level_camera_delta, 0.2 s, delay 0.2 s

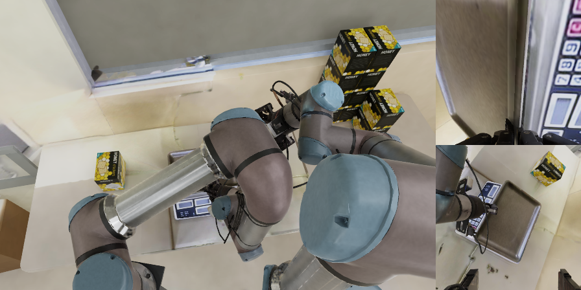R 145 810 533, -38 90 23, -53 -42 74, 88. L -51 1181 494, -64 63 45, 13 66 -74, 5. Camera 1322, 0 85 52, 100 0 0

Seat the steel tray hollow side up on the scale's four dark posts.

R500500500500500500499 L501502500501500500495
